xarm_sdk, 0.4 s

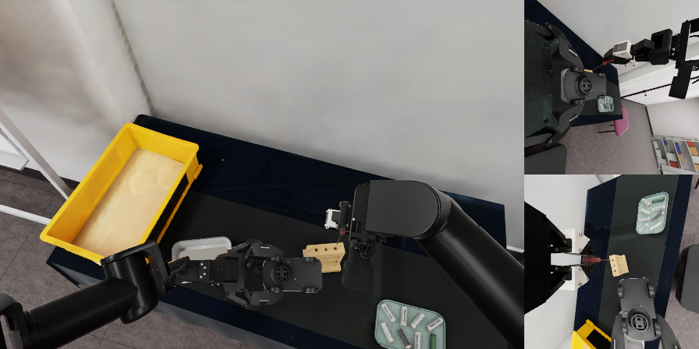R 609 -51 222, 38 5 -92, -14 99 0, 21. L 444 51 220, 38 -82 -43, -92 -28 -26, 76. Camera 179 20 1058, 51 17 -84, 31 -95 0
right.set_servo_cartesian([609.2, -51.1, 221.8, -179.7, 22.4, -171.8])
right.set_gripper_position(221)
left.set_servo_cartesian([443.8, 51.1, 220.1, -148.6, -59.6, -100.7])
left.set_gripper_position(783)

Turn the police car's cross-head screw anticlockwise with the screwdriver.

right.set_servo_cartesian([609.3, -51.2, 221.9, -179.8, 22.4, -171.8])
right.set_gripper_position(2)
left.set_servo_cartesian([447.3, 54.6, 205.3, -155.8, -53.5, -92.5])
left.set_gripper_position(367)
